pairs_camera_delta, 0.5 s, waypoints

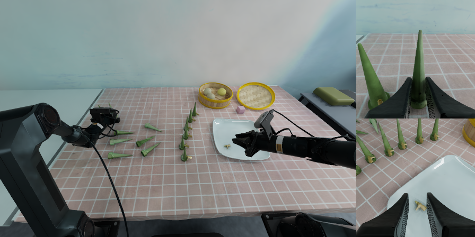R 243 83 493, -56 1 83, 71 -50 49, 23. L -372 -29 679, 4 -54 84, 100 2 -4, 17. Camera 515, 0 -69 -72

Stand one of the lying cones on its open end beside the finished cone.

R: position x=+0 y=+0 z=+0 rotation rx=-0.1 ry=+0.0 rz=+0.1 grip=+1 | L: position x=-1 y=-6 z=-4 rotation rx=+1.0 ry=-0.2 rz=+0.2 grip=-17
